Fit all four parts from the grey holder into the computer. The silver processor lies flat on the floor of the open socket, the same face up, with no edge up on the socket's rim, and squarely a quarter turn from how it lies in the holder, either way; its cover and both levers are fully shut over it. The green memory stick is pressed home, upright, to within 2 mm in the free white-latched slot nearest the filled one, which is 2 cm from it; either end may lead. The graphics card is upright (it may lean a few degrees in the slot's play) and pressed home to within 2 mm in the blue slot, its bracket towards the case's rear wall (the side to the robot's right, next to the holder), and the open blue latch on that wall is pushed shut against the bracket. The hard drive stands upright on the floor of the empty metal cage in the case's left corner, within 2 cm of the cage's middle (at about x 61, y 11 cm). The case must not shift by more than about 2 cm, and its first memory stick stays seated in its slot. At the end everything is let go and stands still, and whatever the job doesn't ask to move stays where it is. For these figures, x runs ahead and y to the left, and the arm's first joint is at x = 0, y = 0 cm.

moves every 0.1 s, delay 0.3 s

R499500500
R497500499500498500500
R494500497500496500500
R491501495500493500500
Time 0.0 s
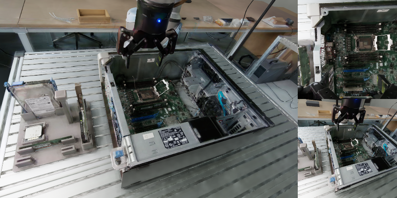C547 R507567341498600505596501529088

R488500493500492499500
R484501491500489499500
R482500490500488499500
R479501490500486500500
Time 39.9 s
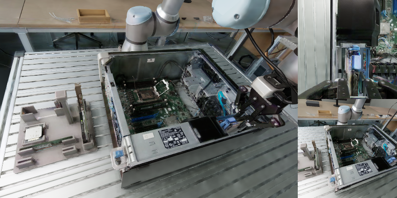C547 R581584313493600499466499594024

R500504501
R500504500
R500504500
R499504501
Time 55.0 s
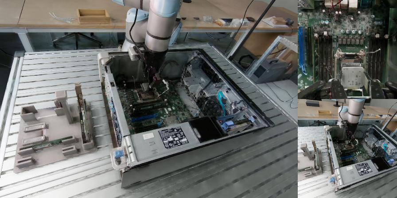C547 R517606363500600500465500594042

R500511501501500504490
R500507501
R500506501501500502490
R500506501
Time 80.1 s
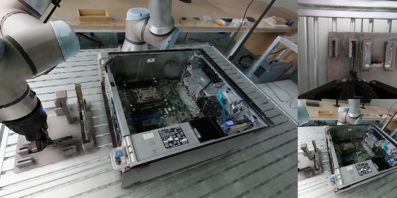C547 R444617300500600501462499593001

R500464499
R500450499
R500442500
R508438503
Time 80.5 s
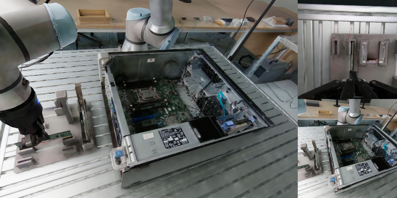C547 R444607300500600501462499592001

R515441506
R527446510
R533450512
R535458512
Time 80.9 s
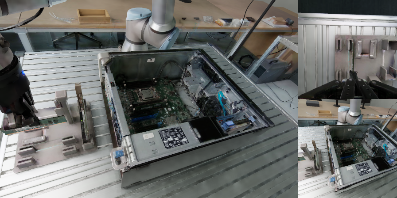C547 R446587300500600501462499592001

R531463511
R517478506
R507490503
R499499499
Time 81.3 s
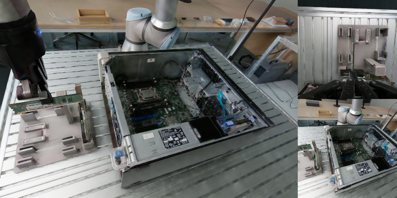C547 R457570305500600501462500592001

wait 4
R516499506
R556498524500501500498
R604499551500502500498
R631503577499503500498
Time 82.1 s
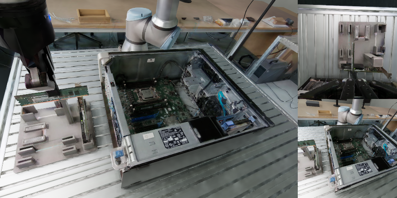C547 R461565306500600500462500593001

R587504556
R576510562
R567515564500501500498
R567515568
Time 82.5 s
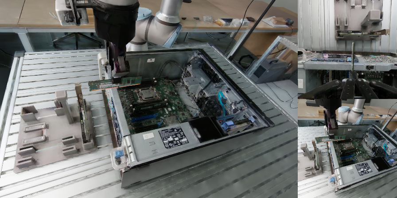C547 R495566325500600500464500593001

R528507531
R506502508
hold
hold
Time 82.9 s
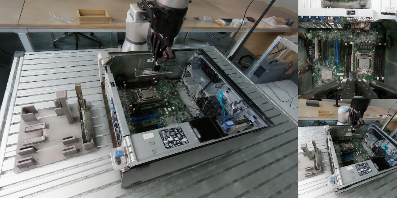C547 R518571347500600500466500594001

hold
R500509498
R499531494500501501498
R499559492499501502498
R500579495
R501582502499500503498
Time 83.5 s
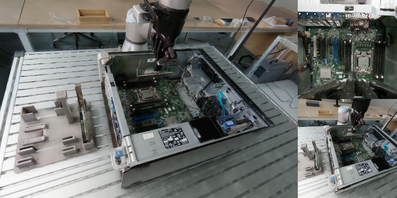C547 R519571348500600500466500594001

R502571508
R502547509
R501521505
R501505501
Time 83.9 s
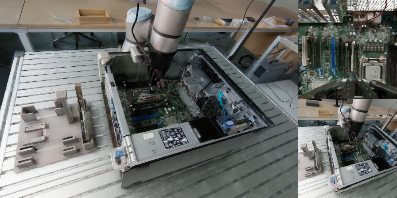C547 R518596346498600499466500594001

hold
hold
hold
hold
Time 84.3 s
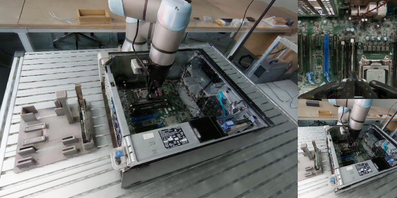C547 R519608348496600499466500594001

R501501500
R501502499
R500502500
R499501501
R499501502
hold
R500501500
R501501498
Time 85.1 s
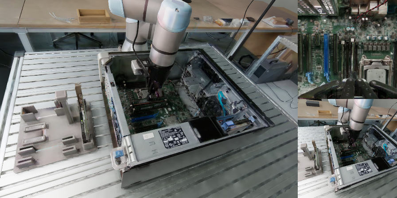C547 R519608348496600499466500594001

R501501498
hold
R500501501
R500501502
R500501502
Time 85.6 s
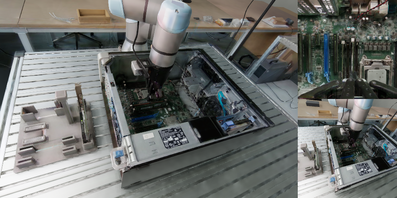C547 R519609348496600499466500594001

hold
R501501500
R501501499500500499499
hold
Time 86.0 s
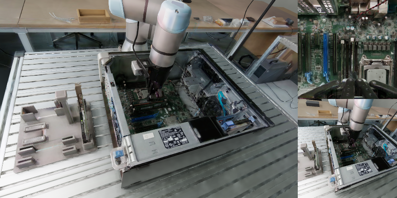C547 R519609348496600499466500594001

hold
R500501501501500499499
R499501501
hold
R499501501500500499499
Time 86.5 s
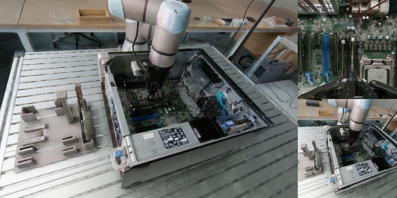C547 R519609348497600499466500594001

R500501500500500498499
R500501499
R500501499
R499502500
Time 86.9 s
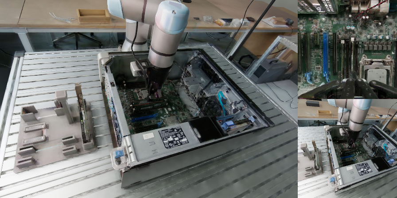C547 R519610348498600499466500594001

R499502500501500499499
R499503500
R500503501
hold
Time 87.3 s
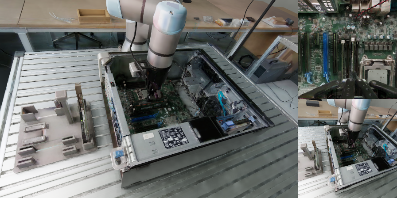C547 R519610348500600499466500594001

R500502501
R499502500
R499503500
R500503501
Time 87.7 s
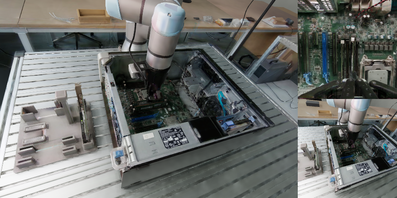C547 R519611348500600500466500594001

R500503501
R500502501
hold
hold
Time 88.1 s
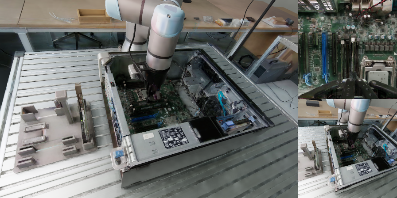C547 R519611348500600500466500594001

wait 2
R500500500500500500514
R500500500500500500507
R500499500500500500506
R500498500500500500494
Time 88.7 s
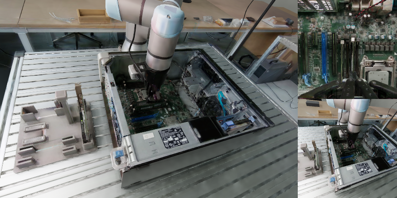C547 R519612348500600500466500594001

R500488500
R500477499
R492460494499500500520
R486452490499500500520
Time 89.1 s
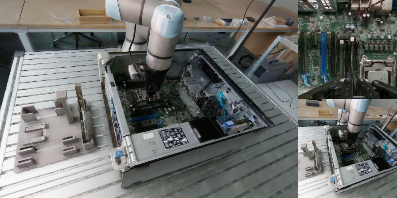C547 R519612348500600501466500594007

R475445484499500500519
R471446481500500500505
R466446479
R466446479
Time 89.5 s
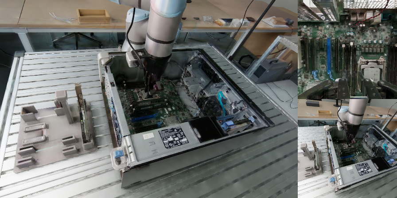C547 R516598346500600500466500594025

R469451481
R473455483
R484475490
R493489496
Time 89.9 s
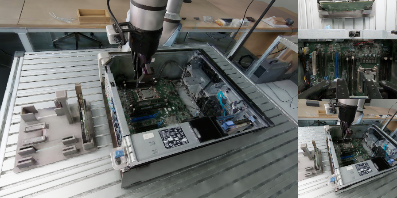C547 R504579339501600501467500594028

hold
hold
R498499499
R496499497499504501500
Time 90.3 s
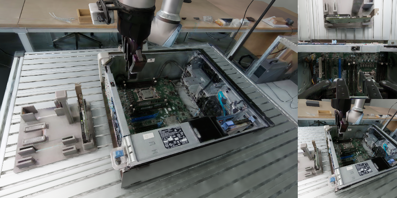C547 R499570336501600501467500594028

R493500494499509501500
R490501491500515501500
R487501489500519500500
R485501486500523500500
R482501484499527500500
R480502483500529500500
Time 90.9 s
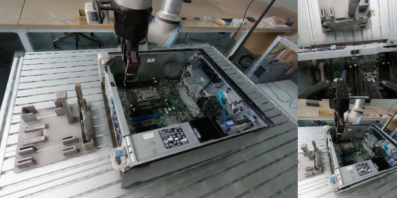C547 R496570334500600500479500598028

R478502483500531500500
R477503482500533500500
R476503482499534500500
R476504482499534500500
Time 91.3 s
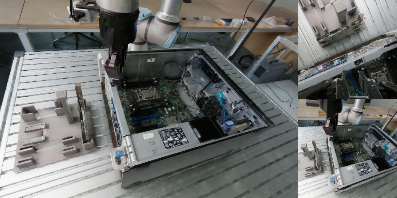C547 R491571329500600500508500600028

R476504483500533500500
R476505484500532500500
R476504485500531500500
R477504487499529500500
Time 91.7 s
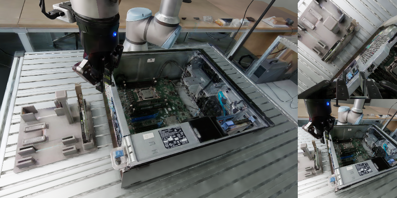C547 R482573322500600500553500585028

R479504488500526500500
R482504490500522500500
R485503491500518500500
R489502494499514500500
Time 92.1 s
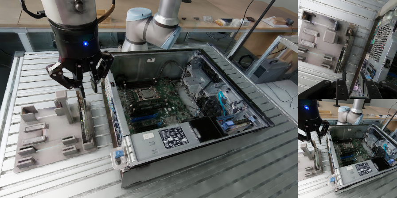C547 R473575317500600500581500559028

R493501495499508501500
R497500497500504500500
hold
hold
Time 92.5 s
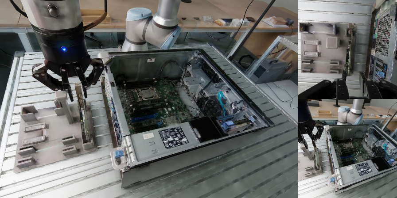C547 R468576315500600500592500540028

hold
hold
R498509500
R495533501
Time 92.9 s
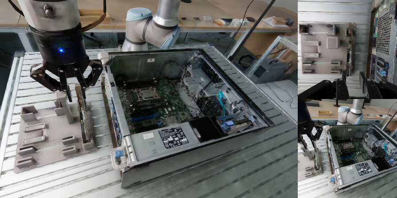C547 R468576314500600501593499538028

R493561506
R493577511
R496572515
R498551513
R500524507
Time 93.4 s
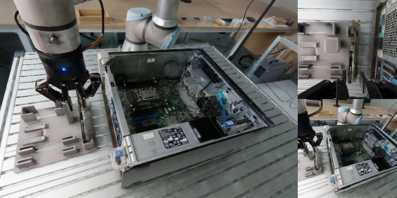C547 R466590315500600500593500537028

R500506502
hold
hold
hold
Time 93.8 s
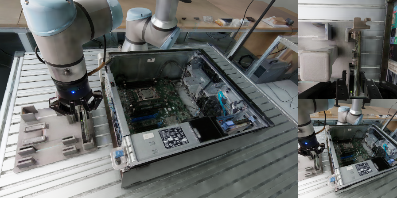C547 R465606319500600500593500537028

R501500500500500500472
R501500500500500500472
R500500500500500500473
R500500500500500500484
R500500500500500500484
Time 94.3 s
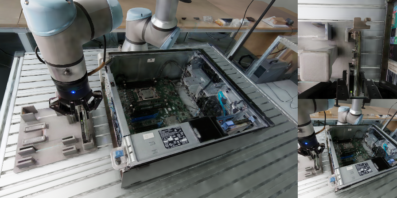C547 R465607319500600500593499537021

R500500500500500500484
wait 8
R500493500
R500486500
R500479500
R500479499
R500478499
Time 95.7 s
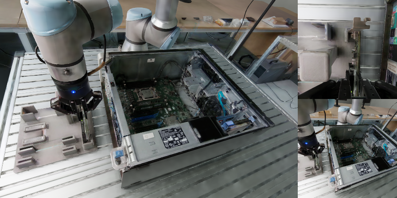C547 R465606319501600501593499537015

R499478499
R499467500
R499458499
R499446499
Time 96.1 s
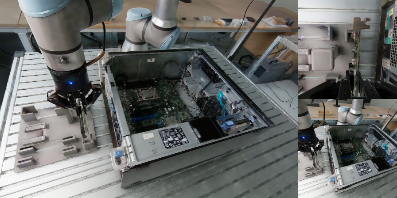C547 R466598319501600501593499538015

R499442499
R499438500
R499439500
R499446500
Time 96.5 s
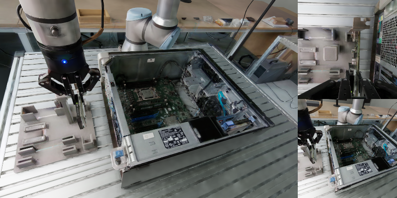C547 R466583319501600501593499538015

R499452500
R499472500
R499487500
hold
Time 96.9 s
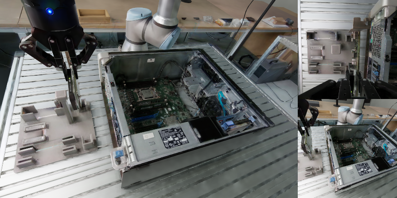C547 R466562319501600501593499538015

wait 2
R501499500500499500490
R506499500500495500490
R514499500500489500490
R523500500500482500490
R530501501500476499490
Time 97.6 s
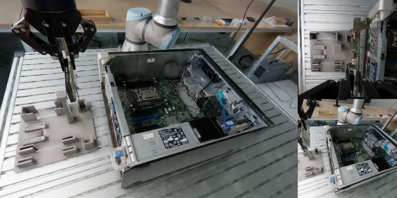C547 R466557319501600500592499538015

R536501503500472499490
R540500504500468498490
R544500505500466498490
R545500506500463498490
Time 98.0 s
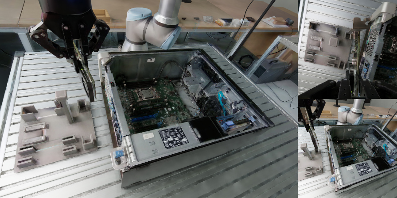C547 R474556319501600500581499559015

R547501509499463498490
R546501511499462498490
R545501512499463498490
R543500512500464498490
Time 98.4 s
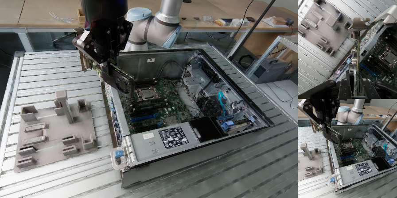C547 R489556321503600501548498588015

R540500512500466498490
R536501512499469498490
R531501512499473498490
R525501511499478498490
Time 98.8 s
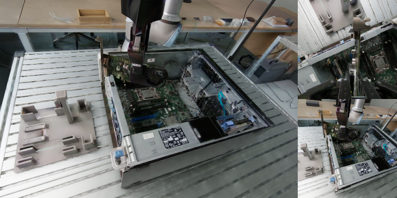C547 R505556325504600501503499600015

R519500508500483498490
R512501505500490499490
R506501503500496500490
R502501501
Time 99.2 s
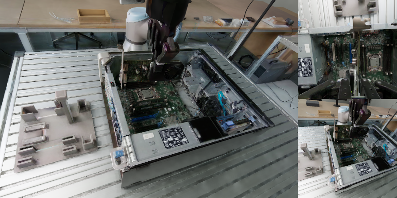C547 R515556329506600502471500596015

hold
hold
hold
R500510498
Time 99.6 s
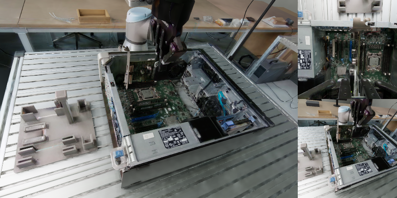C547 R517556330506600502465500594015

R499534494
R498565492
R499587494
R500592501
R502580507
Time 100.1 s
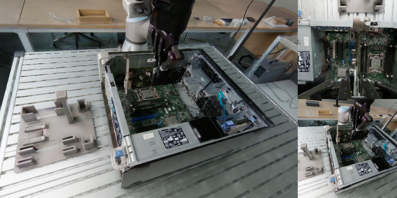C547 R517564329506600502465501594015

R502554509
R501524505
R500506501
hold
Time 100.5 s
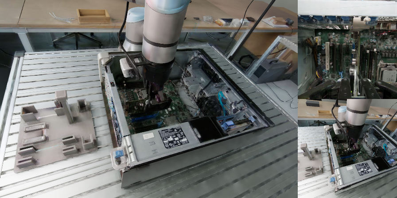C547 R517594330506600502465500594015

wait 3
R499501499
R498502499
R497503499
R497503499
R497504500
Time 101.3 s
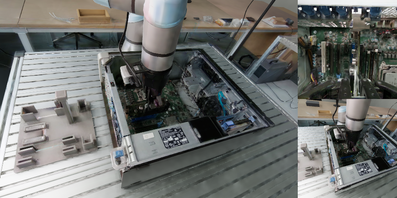C547 R517598330506600502465500594015

R498503500
R498503500
R498503500
R498503499
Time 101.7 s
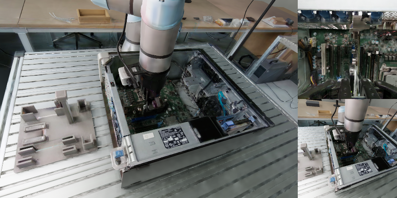C547 R516599330506600502465500594015

R498503500
R498502500
R498502500
R498503500
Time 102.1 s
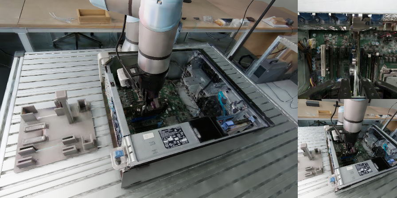C547 R516600330506600502465500594015

R498503500
R498503500
R499503500
R499502500
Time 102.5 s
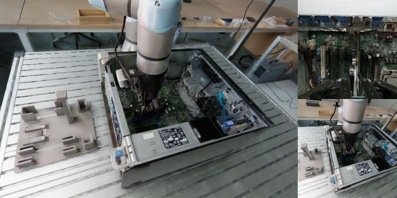C547 R515600329506600502465500594015

hold
hold
hold
hold
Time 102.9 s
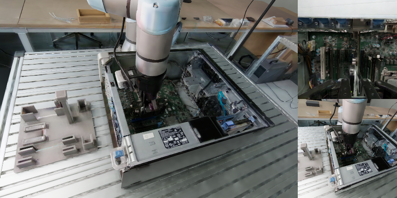C547 R514601329506600502465500594015

R500502500
R500503500
R500503501
R499502502
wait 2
R500500499
R501501498
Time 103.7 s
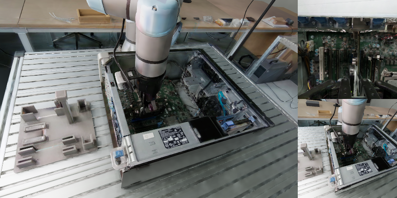C547 R514602329506600502465500594015

R501501498
hold
R500501500
R500501501
R500502501
R500502500
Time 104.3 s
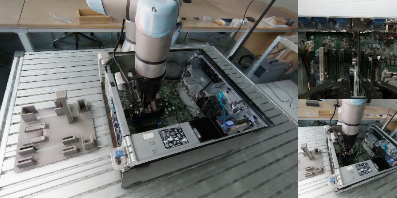C547 R514603329506600502465500594015

R500502500
R500503500
R500503500
R501502501
